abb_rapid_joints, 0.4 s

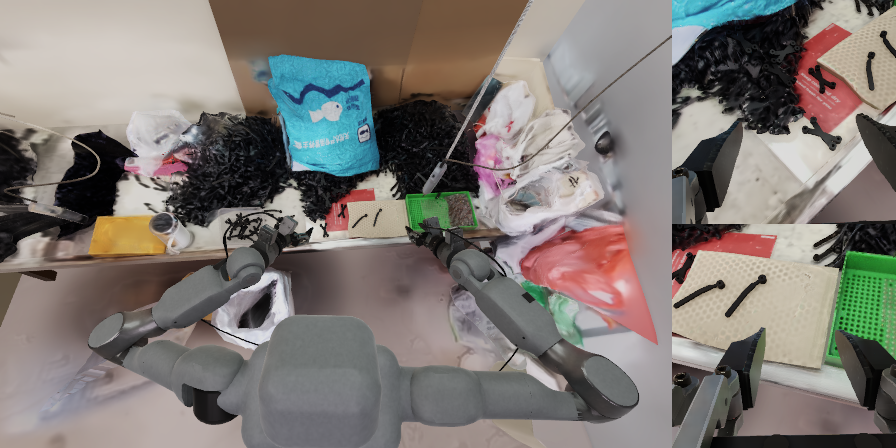R joints 30 1 -79 120 93 -25 12, 497 -274 135, 65 29 -70, 35 -94 -6, 49. L joints 31 -29 14 -131 -82 41 -34, 481 98 165, 68 -39 -62, -51 -86 -3, 72. Camera 34 -12 1203, 40 0 -92, 4 -100 2
T_ROB_R: MoveAbsJ [29.8,1.2,-79.2,120.2,93.1,-25.3,11.9], vmax, fine, tool0;
T_ROB_R: g_MoveTo 48.6;
T_ROB_L: MoveAbsJ [31.3,-29.5,14.2,-131.4,-82.2,41.2,-33.9], vmax, fine, tool0;
T_ROB_L: g_MoveTo 71.8;

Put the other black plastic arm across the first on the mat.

T_ROB_R: MoveAbsJ [25.4,-11.3,-76.1,111.4,69.2,-14.0,-24.9], vmax, fine, tool0;
T_ROB_R: g_MoveTo 59.9;
T_ROB_L: MoveAbsJ [-12.6,-52.2,55.9,-109.7,-104.1,41.4,-41.0], vmax, fine, tool0;
T_ROB_L: g_MoveTo 52.1;
